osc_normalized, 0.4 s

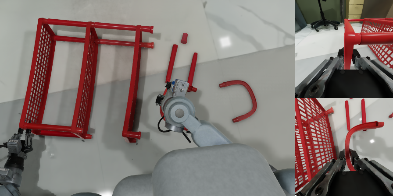R 379 -21 164, 37 7 -93, -35 -91 -21, 15. L 355 516 134, 95 -20 -25, -20 -98 1, 18. Camera 69 80 1432, 25 -3 -97, -11 -99 0

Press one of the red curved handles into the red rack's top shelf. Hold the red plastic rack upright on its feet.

[0.056, 0.255, 0.697, 0.315, -0.121, 0.207, 1.00, 0.001, -0.080, 0.280, 0.143, 0.020, -0.002, 1.00]
